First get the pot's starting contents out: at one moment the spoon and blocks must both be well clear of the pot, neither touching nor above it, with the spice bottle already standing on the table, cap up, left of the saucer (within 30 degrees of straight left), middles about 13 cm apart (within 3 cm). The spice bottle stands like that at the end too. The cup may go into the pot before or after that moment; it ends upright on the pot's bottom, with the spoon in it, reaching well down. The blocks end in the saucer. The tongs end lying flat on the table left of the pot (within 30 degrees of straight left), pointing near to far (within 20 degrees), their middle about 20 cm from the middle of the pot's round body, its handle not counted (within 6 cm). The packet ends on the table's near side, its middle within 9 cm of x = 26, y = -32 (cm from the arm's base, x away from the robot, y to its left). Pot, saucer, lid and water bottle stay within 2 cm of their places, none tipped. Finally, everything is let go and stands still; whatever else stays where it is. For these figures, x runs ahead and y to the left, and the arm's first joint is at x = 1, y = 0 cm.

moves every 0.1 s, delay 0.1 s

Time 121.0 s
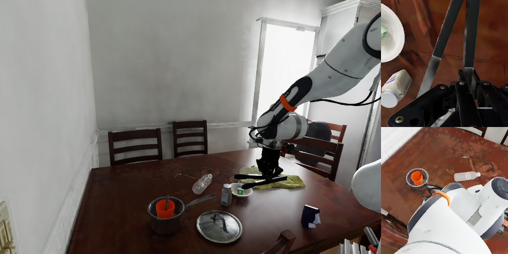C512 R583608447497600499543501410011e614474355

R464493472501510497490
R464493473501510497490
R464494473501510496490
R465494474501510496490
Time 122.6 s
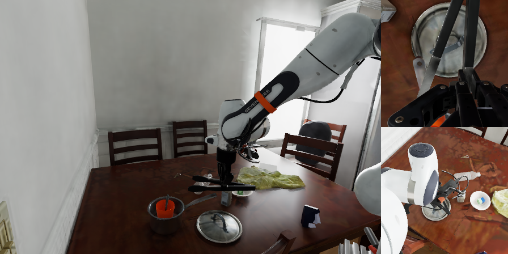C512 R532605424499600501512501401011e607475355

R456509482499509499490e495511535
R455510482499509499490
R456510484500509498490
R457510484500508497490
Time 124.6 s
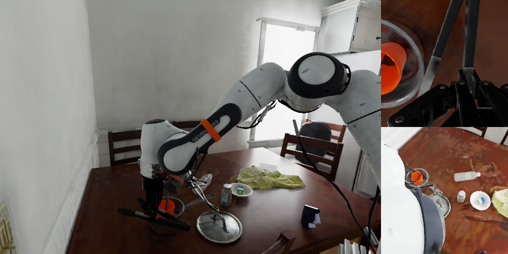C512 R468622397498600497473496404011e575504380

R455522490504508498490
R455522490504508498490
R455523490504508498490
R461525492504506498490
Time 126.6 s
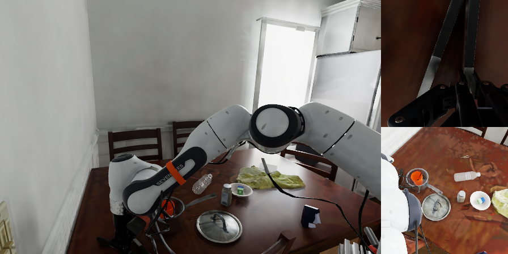C512 R449649390501600496461497408011e556532378

R494504501504499501490
R494503501504500501490
R494503501504500501516
R494503501504500501516
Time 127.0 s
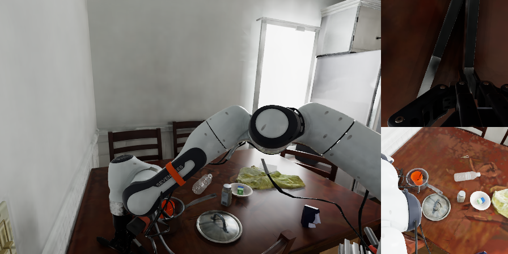C512 R449650390501600497461498408016e556532377

R494502500503500501516
R496501500502500501506
R497500501
R499499502
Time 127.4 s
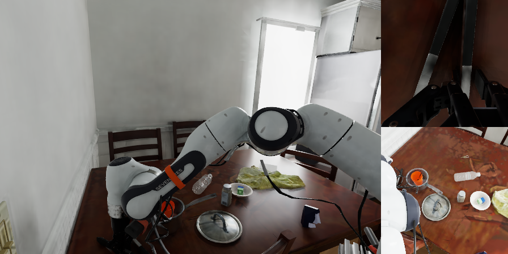C512 R447651390501600500462500408027e555533376

R500499501
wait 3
R503494499
R505490498
R507478498
R509466497
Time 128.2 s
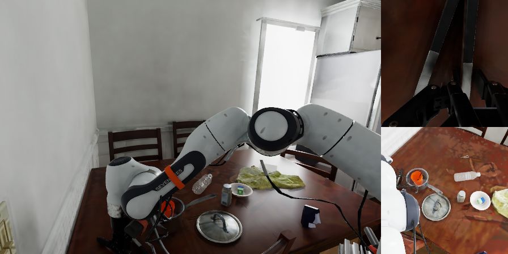C512 R446649391499600500461500408027e556531376

R516448495
R525435491
R534426489
R541422487498500496500
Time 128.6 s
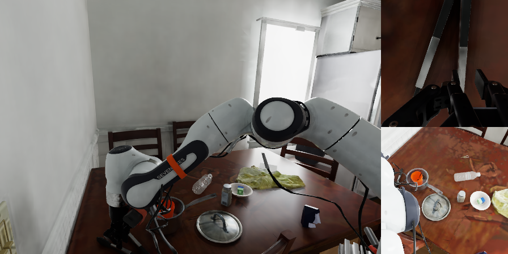C512 R446633391496600502461500408027e559522376

R539443487498500495500
R534459488498500495500
R527473489498500495500
R522485489497500496500
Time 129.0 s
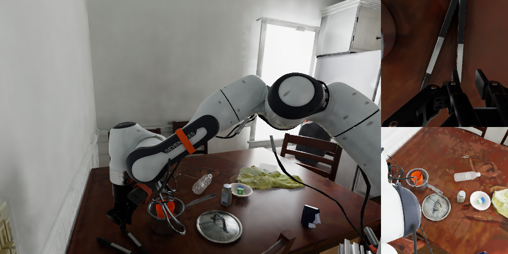C512 R450620391497600503461501408027e564513375

R519491490497500496500
R518494491497500496500
R518495491497500496500
R517494491497500496500
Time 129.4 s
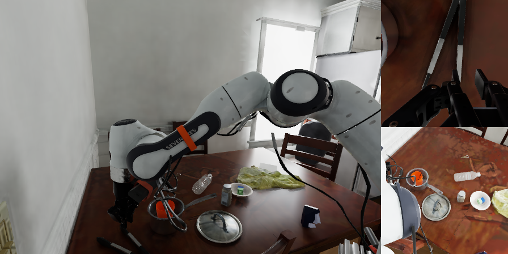C512 R450619390497600502461501408027e565511375

R517494491497500496500
R515494493497499497500
R510494495
R506496498
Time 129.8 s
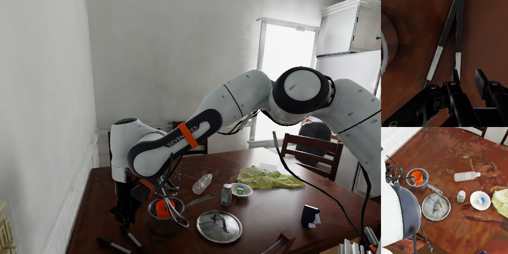C512 R454618388500600500460500408027e566510375

R503499499
hold
R498502500
R497501500
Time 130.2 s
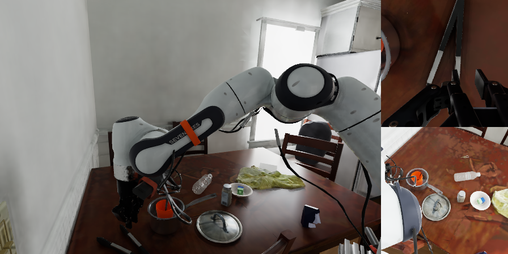C512 R455617388501600500462500408027e567508375

R497501501
R497501501
R497501501
R497501501
R497501501
R497501501
R497501501
R497501501
R497501500
R497501500
R497501500
R497501500
R497502500
R498502500
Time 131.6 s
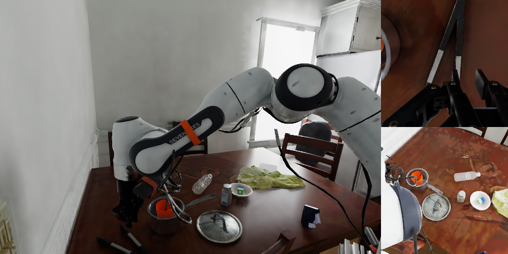C512 R455617388501600500462500408027e567508375

R498501499e498499496
Re498498496
hold
hold
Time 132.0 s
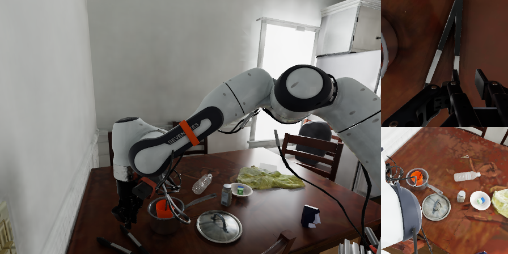C512 R454618388500600499462499408027e566509375

hold
R501499502
R502499502
R502499501
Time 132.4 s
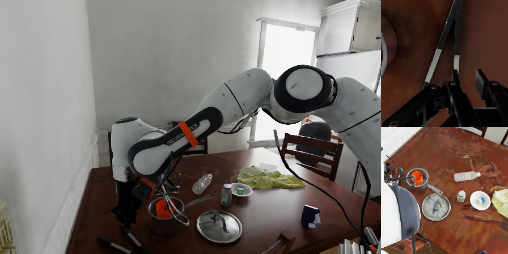C512 R454618388500600499462499408027e566509374

R502498501
R502498500
R502498500
R502498500
R502499500
R502499499
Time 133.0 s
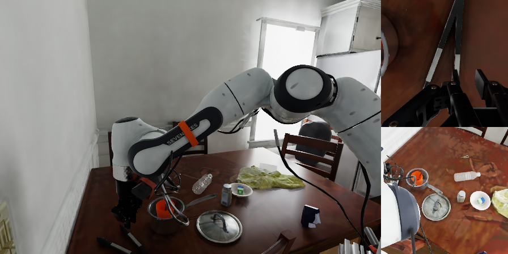C512 R454618388500600499462499408027e566509374

R502500499
R503501499
R503501500
R503501500
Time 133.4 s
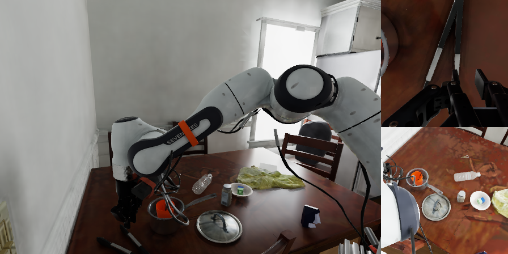C512 R454618388500600499462500408027e566509374

R502500500
hold
hold
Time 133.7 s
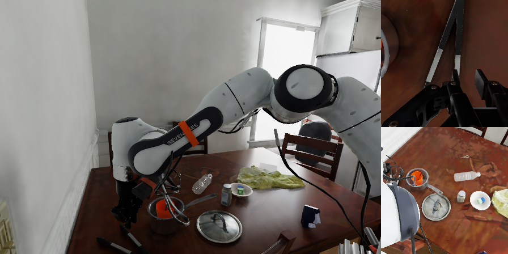C512 R454618388500600500462500408027e566509374

done
